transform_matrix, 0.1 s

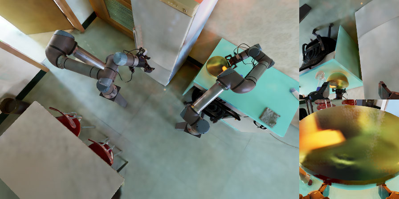R 693 -514 35, -48 51 -71, 73 68 0, 87. L 274 115 380, 48 -52 -71, 73 68 -1, 88. Camera -171 -55 1366, 18 8 -98, 39 -92 0
right matrix: -0.484 0.733 -0.478 0.693 0.525 0.680 0.512 -0.514 0.700 -0.003 -0.714 0.035; gripper: 0.087
left matrix: -0.488 0.732 0.476 0.274 0.518 0.682 -0.517 0.115 -0.703 -0.005 -0.711 0.380; gripper: 0.088

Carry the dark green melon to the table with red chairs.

right matrix: -0.482 0.732 -0.481 0.693 0.522 0.681 0.513 -0.511 0.703 -0.004 -0.711 0.035; gripper: 0.088
left matrix: -0.488 0.731 0.477 0.280 0.517 0.682 -0.517 0.085 -0.704 -0.006 -0.711 0.392
